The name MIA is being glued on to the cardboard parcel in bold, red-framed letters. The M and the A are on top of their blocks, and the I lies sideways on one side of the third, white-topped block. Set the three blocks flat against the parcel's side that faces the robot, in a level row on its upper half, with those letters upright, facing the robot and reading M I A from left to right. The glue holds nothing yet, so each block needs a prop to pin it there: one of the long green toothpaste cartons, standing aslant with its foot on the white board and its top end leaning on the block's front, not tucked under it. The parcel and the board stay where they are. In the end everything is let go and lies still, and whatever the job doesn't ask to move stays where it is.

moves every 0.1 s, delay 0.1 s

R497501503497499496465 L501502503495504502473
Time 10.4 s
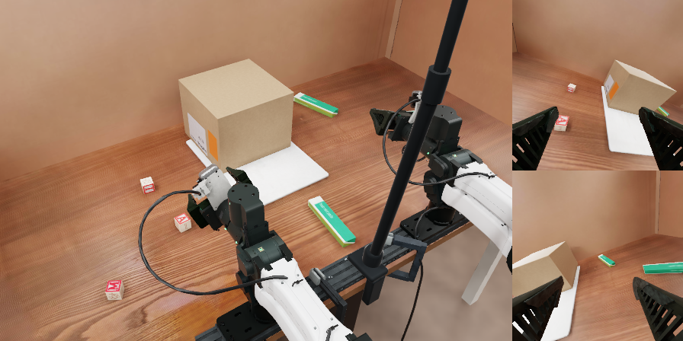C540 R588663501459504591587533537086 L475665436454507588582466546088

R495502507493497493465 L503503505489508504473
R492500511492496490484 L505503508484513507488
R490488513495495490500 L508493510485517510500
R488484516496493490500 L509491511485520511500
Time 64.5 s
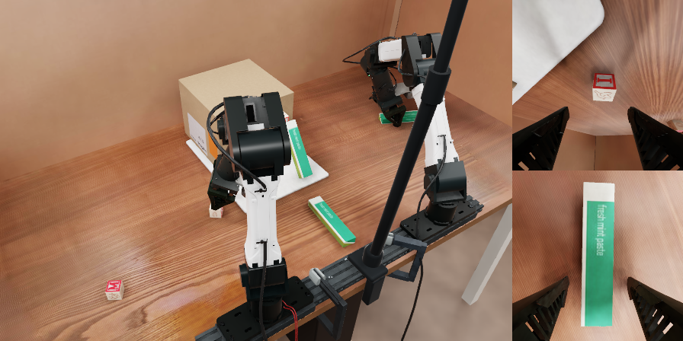C540 R616707557542591503513498401080 L475697457462592507489503401069

L502523495494502498500
L502522495495502498500
L502518495495501498500
L502518495495501498500
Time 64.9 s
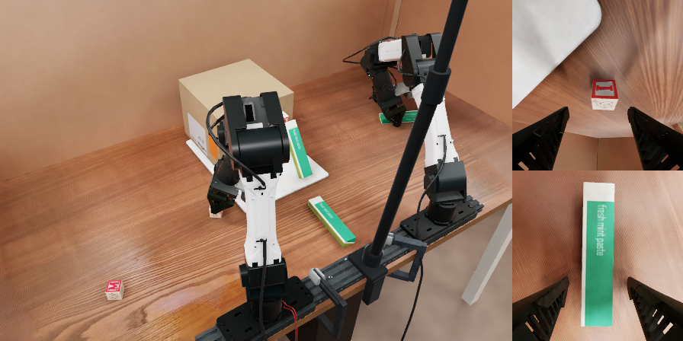C540 R616707557542591503513498401080 L475700457462592507488503401069

L502519496495501498500
L502520495495501498500
L502518494495501498500
L503514495495500498500
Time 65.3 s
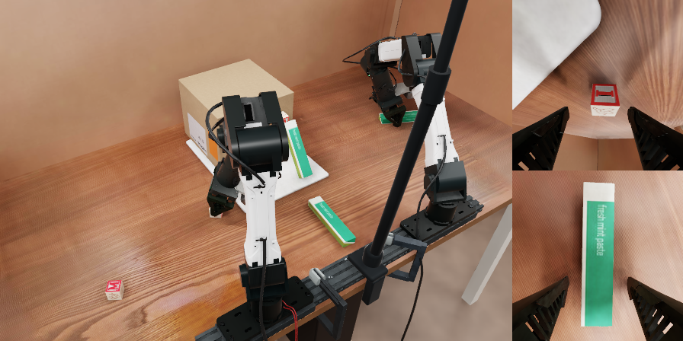C540 R616707557542591503513498401080 L475702457462592507488502401069

L503512496495500498500
L503512496495500498500
L503511496496500498500
L503511497496500498500
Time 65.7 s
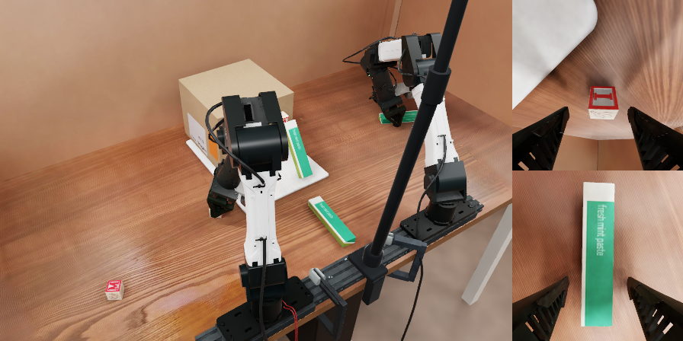C540 R616707557542591503513498401080 L475704456462593505488501401069

L502508497497500498500
L502505499
hold
hold
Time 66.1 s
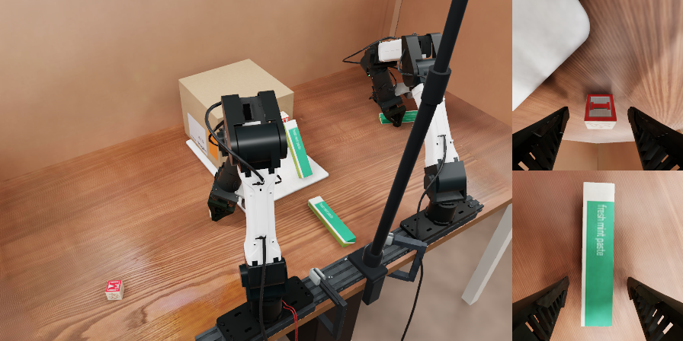C540 R616707557542591503513498401080 L476706456464593503488499401069

hold
hold
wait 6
R500500500500500500460 L499499501500500501460
R500500500500500500460 L499499501500500501460
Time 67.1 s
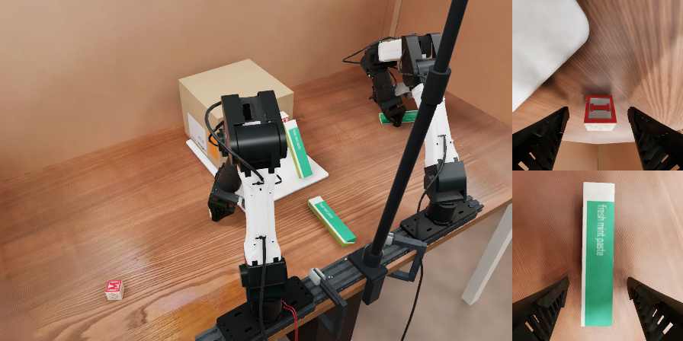C540 R616707557542591503513498401050 L476706456464593503488499401039

R500500500500500500460 L499499501500500500460
R500500500500500500460 L500499500500500500469
R500500500500500500467 L500499500500500500470
R500500500500500500468 L500499500500500500470
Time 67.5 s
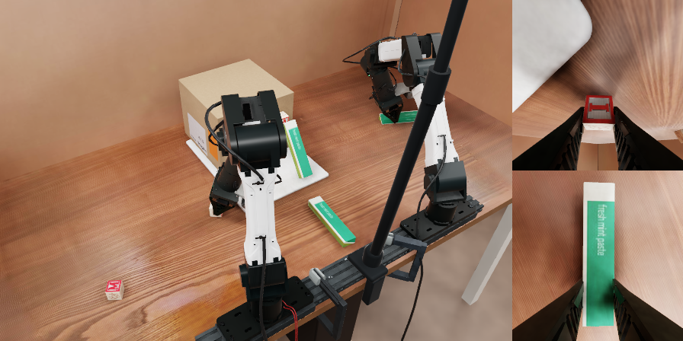C540 R616707557542591503513498401033 L476705456464593503488499401031

R500500500500500500468 L500499500500500500470
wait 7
R496482498501498499490 L501484501502501500490
R493465496502496498490 L502469503503501499490
R482459491505491496490 L505467511510503497490
R472454488510485495490 L508469520517505494490
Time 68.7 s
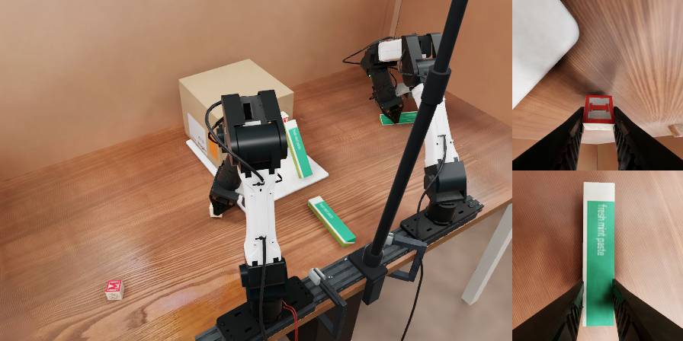C540 R616706554543590501514494401033 L476700455465594503488498401030

R471456492512485495490 L509481515514505494490
R471459490513483493490 L511488512513506492490
R475464486513482492490 L512492511514507491490
R482469486510485492490 L511494506511507492490
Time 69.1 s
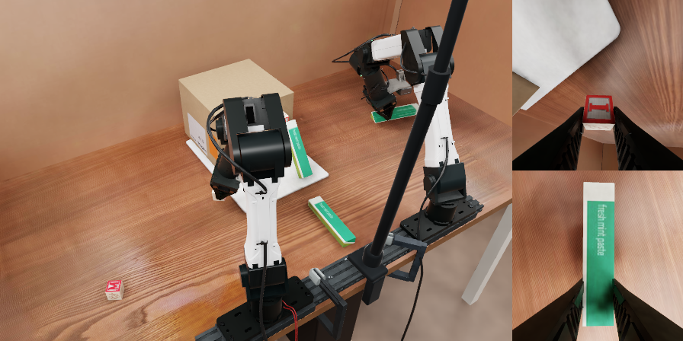C540 R605699549543588517530503405033 L479695462472594520484517403030

R478467485511484492490 L513494505511508492490
R476467485514483491490 L515495507513508491490
R481470486511486492490 L513496504511507492490
R479469486512484492490 L514496505511508491490
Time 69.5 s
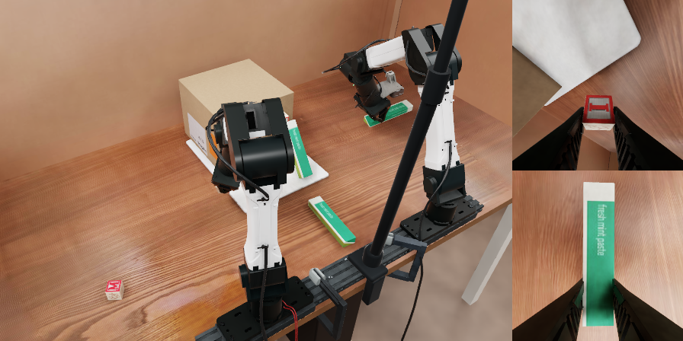C540 R596696542544585531547508412033 L482693466480592534481530407030

R477469484514483492490 L515496508513508491490
R482472486512486492490 L513496505511507492490
R479471485513485493490 L514496504512508491490
R478471484515484492490 L515495507514509491490
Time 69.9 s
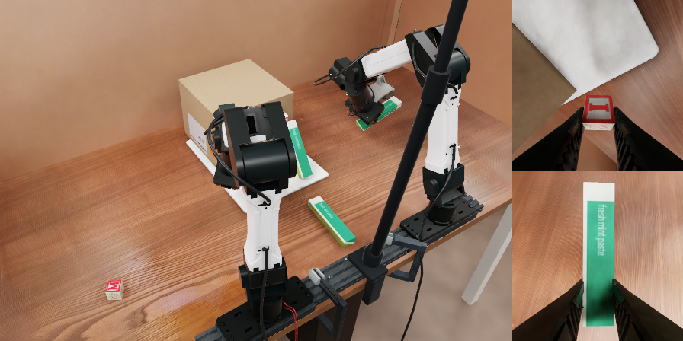C540 R589693536541579545560514422033 L484692470489588546479543412030

R484473486512487493490 L514496504511508492490
R481472484513486493490 L516496504511509492490
R479473482515484493490 L517494506514509491490
R483475484513487494490 L514495503511508492490
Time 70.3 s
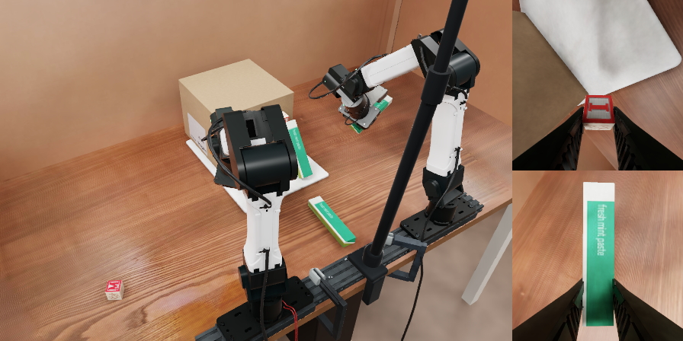C540 R582690529535573559574518435033 L487690474499581559478557421030

R482475483513486494490 L516494502511509491490
R480474480515485494490 L517492505514510491490
R485477483513488494490 L515494503511508493490
R483476482514487494490 L516494502511509492490
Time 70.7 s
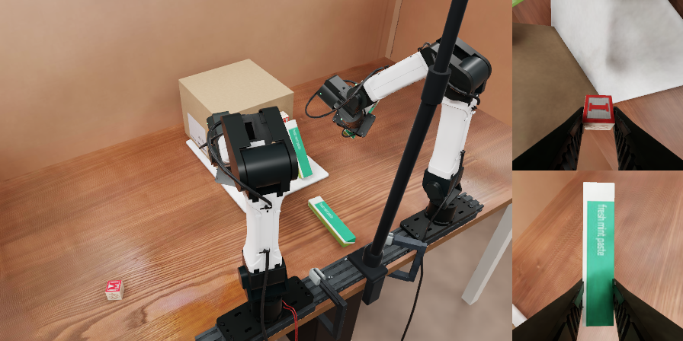C540 R574688522526566571584520450033 L490689477509573568478568430030

R481476480515485494490 L517492504514510491490
R485477483513488495490 L514494501510508492490
R484477481513487495490 L516498499509510491490
R482477478515486495490 L517497503512511490490
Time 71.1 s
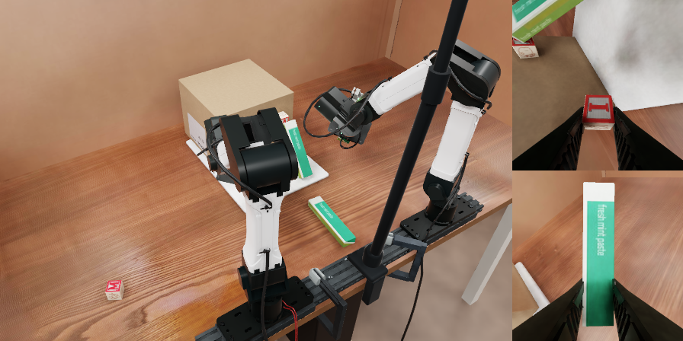C540 R568686516517558580591521466033 L493685480518562577477579442030

R485479481513488495490 L514501500508509491490
R485478480513488495490 L517506498506510489490
R483477477515487495490 L517502501509510489490
R485479480513489496490 L514503499507508490490
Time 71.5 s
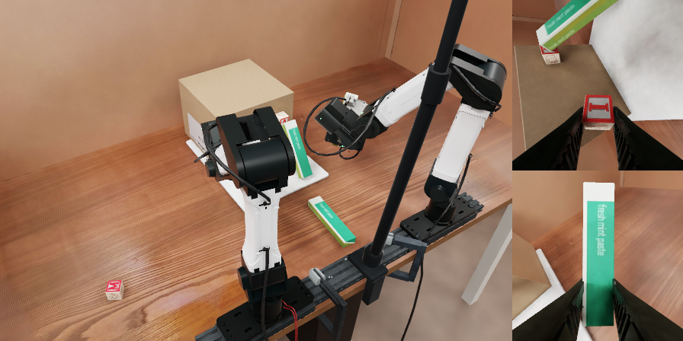C540 R561684508503549587597521485033 L495681485528547584478588458030

R486479478513489496490 L516505498506509489490
R483479475514487496490 L516502502508510488490
R485480478512489497490 L514504500506509490490
R485481477512489496490 L516504500505510489490
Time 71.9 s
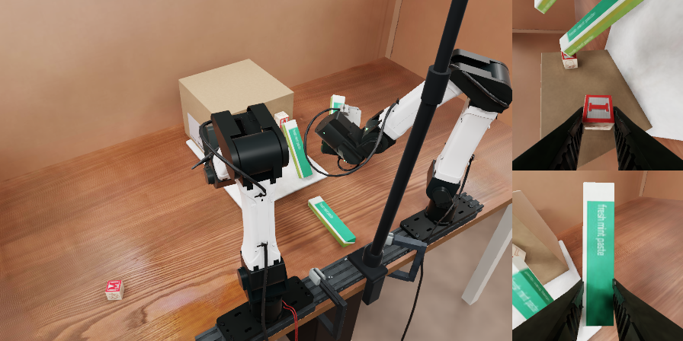C540 R554682499489540591598518505033 L498679488539534586482594471030

R482482474513487496490 L516500504508510489490
R484483477512489497490 L515502502506509490490
R483487477511489495490 L516502504505509490490
R479490475512488494490 L516496509507510491490
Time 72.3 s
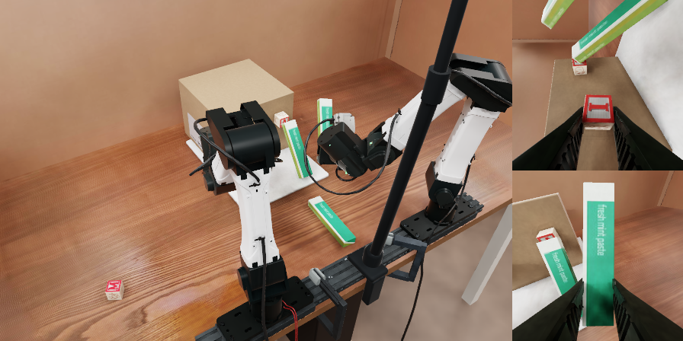C540 R548680492476532592597516519033 L501677491546522586486597482030

R480493477510488493490 L515496509506509491490
R481499480509489490490 L515495510506509492490
R481500483509491492490 L517495510505509493490
R480501483508491493490 L517497510504508493490
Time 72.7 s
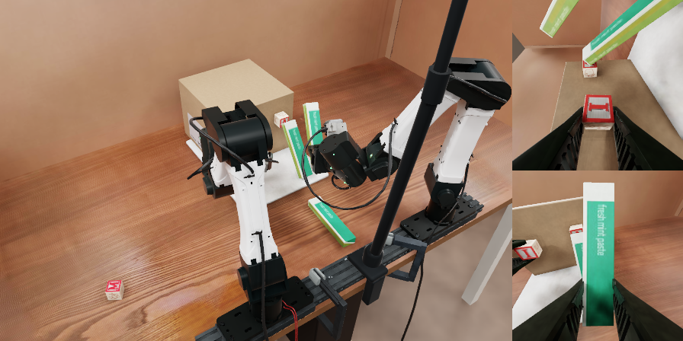C540 R538680484463526589593510536033 L503675496553509584492599494030

R484501485507492493490 L516498507503507494490
R490498490506495495490 L513499504502506495490
R491498491505495496490 L512500503501505496490
R491499492504496496490 L512500503501505496490
